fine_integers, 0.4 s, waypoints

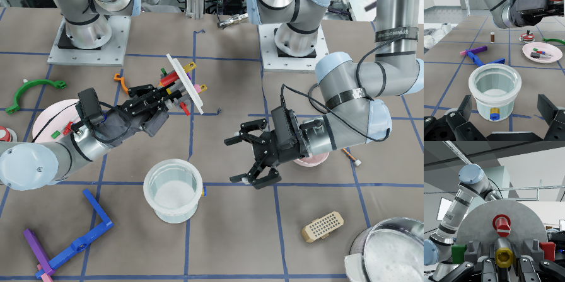R 469 -36 299, -43 85 31, 90 40 15, 24. L 577 84 197, 10 -89 -44, -99 -11 1, 88. Camera 876 14 801, -50 5 -86, 1 100 5
46874,-3551,29866,-6071,-11823,-10821,2430,57739,8411,19699,16391,-14608,10111,8759

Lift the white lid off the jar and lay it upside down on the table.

46844,-3566,29957,-6059,-11840,-10820,0,49233,6048,31579,17596,-13691,12617,8760
